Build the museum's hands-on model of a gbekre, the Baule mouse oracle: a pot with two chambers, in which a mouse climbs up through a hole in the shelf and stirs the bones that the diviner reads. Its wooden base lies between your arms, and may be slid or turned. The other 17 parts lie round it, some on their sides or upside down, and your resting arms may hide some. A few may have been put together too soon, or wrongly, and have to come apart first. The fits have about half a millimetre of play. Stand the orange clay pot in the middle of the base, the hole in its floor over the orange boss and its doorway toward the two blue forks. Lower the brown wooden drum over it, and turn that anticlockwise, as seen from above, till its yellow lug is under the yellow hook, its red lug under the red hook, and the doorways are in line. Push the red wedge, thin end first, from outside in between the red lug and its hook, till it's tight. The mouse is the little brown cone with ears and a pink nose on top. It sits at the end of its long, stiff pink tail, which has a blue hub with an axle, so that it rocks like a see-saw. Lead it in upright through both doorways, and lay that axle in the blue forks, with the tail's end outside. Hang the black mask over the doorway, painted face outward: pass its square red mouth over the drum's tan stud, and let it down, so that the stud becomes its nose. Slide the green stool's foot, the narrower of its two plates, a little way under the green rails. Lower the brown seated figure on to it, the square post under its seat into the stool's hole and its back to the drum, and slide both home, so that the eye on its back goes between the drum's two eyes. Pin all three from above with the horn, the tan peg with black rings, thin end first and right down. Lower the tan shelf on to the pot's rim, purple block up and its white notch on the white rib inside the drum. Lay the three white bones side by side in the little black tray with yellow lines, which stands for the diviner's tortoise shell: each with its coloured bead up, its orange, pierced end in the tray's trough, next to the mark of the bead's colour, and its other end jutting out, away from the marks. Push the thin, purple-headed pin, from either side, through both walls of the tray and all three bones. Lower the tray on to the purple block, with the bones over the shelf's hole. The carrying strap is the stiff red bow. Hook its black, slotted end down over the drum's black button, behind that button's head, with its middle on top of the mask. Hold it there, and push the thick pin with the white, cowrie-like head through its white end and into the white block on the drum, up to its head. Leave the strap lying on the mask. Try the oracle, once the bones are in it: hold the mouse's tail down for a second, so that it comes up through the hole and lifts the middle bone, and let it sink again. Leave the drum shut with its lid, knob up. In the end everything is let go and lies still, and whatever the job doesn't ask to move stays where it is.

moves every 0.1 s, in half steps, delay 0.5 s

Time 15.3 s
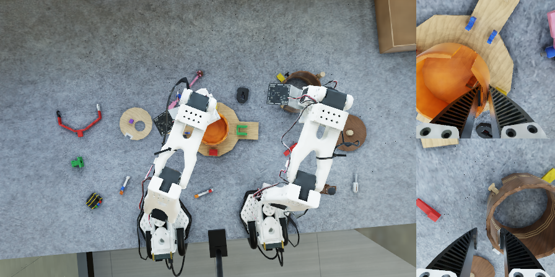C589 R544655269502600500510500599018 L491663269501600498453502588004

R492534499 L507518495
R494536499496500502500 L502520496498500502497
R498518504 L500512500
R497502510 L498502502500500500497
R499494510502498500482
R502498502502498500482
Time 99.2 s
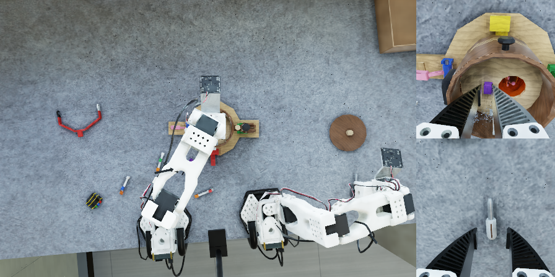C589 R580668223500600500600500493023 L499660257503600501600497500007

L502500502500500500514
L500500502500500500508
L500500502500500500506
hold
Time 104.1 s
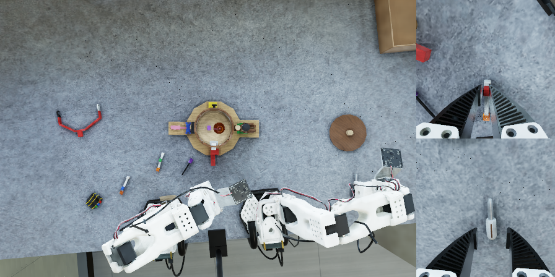C589 R580668223500600500600500493023 L497665218513599504539499408005

L421488559498420504496
L412494550502420502496
L404496545504420500496
L396502524502418502496
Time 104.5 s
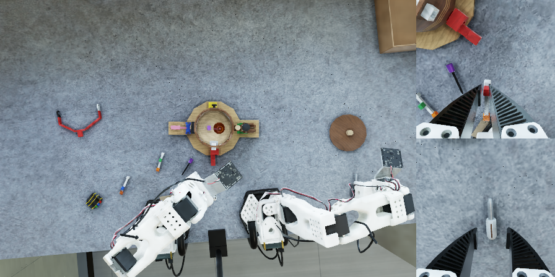C589 R580668223500600500600500493023 L491656229512599511569500428005

L388506507500418502496
L387510485500418502496
L385512470500418502496
L387514450500420502496
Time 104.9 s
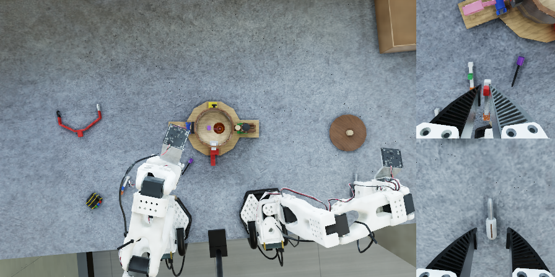C589 R580668223500600500600500493023 L473655240502599515598501478005

L391516437500422500496
L401524432498432500496
L409530433498442500496
L442530461498468498496
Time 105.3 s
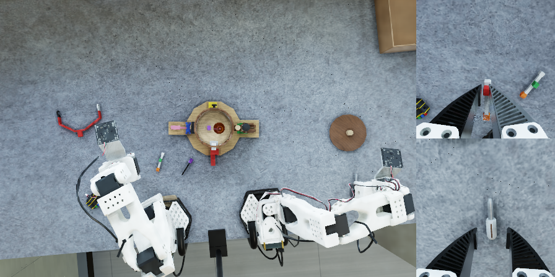C589 R580668223500600500600500493023 L453656239494599514595502530005

L469530486498490498496
L490516499
L500504498
hold
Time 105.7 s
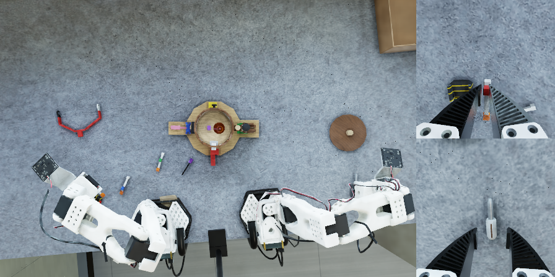C589 R580668223500600500600500493023 L429661226487599508564502577005

hold
hold
hold
L500504498500496498496
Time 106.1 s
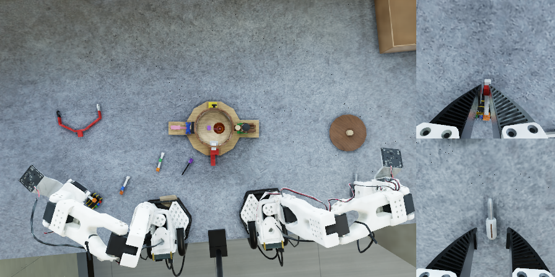C589 R580668223500600500600500493023 L426665225488599507561502579005

L498508496500492496496
L500512496500494496496
L502514496
L508512503498502498496
L509510509500504498496
L503504506
L500498502
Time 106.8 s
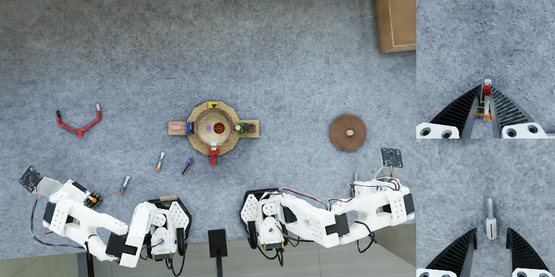C589 R580668223500600500600500493023 L425665225487599507560502580005

hold
hold
hold
hold
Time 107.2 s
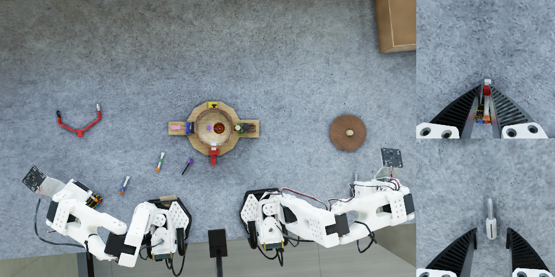C589 R580668223500600500600500493023 L426667225488599507560502580005

hold
hold
L500500500500500500514
L500500500500500500507
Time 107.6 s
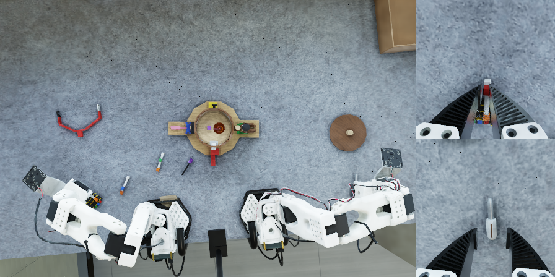C589 R580668223500600500600500493023 L426667225487599507560502580005

hold
hold
hold
hold
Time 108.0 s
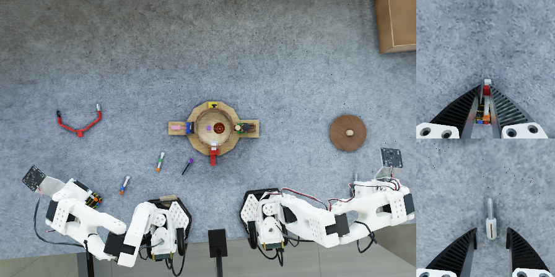C589 R580668223500600500600500493023 L426667225487599507560502580006

hold
L498500496
L495498491
L499472494502492502500
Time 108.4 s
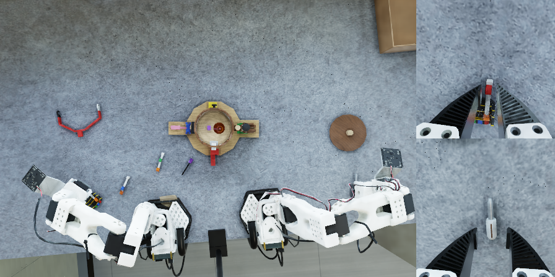C589 R580668223500600500600500493023 L426667225487599507560502580011

L503448494504486502500
L518456502506452499500
L536474506507420489500
L544490505506412483508
L540496503506410487508
L538500500503408488506
L536502498501410488500
